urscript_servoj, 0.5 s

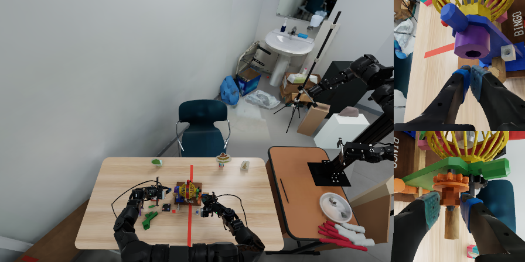R joints 17 42 -49 74 -31 -3 21, 339 -94 124, 65 66 -38, 52 -2 86, 17. L joints -44 -32 54 37 31 -28 -54, 386 103 129, 33 -81 -48, -82 1 -58, 0. Camera -68 -62 1273, 62 0 -78, -1 -100 -1
servoj([0.2928, 0.7264, -0.8619, 1.2913, -0.5373, -0.0488, 0.3597]) # right
rq_move(207) # right
servoj([-0.7712, -0.5566, 0.9485, 0.6422, 0.5431, -0.4833, -0.9402]) # left
rq_move(255) # left

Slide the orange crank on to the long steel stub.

servoj([0.2927, 0.7264, -0.8618, 1.2951, -0.5402, -0.0458, 0.3528]) # right
rq_move(216) # right
